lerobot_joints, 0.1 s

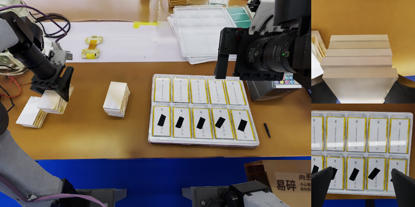R joints 7 70 75 -53 7 8, 304 -206 246, 68 -4 -73, -6 -100 0, 87. L joints 16 116 94 -69 1 24, 333 334 80, 0 -3 -100, -14 -99 3, 56. Camera 54 -1 551, 46 -1 -89, -2 -100 0
{"right_j1.pos": 7.4, "right_j2.pos": 69.6, "right_j3.pos": 75.0, "right_j4.pos": -53.1, "right_j5.pos": 7.3, "right_j6.pos": 8.1, "right_grip.pos": 100, "left_j1.pos": 15.7, "left_j2.pos": 115.6, "left_j3.pos": 94.1, "left_j4.pos": -69.2, "left_j5.pos": 1.3, "left_j6.pos": 23.8, "left_grip.pos": 65}

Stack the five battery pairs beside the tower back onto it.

{"right_j1.pos": 7.4, "right_j2.pos": 69.6, "right_j3.pos": 75.0, "right_j4.pos": -53.1, "right_j5.pos": 7.3, "right_j6.pos": 8.1, "right_grip.pos": 100, "left_j1.pos": 12.5, "left_j2.pos": 110.6, "left_j3.pos": 101.6, "left_j4.pos": -75.1, "left_j5.pos": 3.4, "left_j6.pos": 20.8, "left_grip.pos": 52}
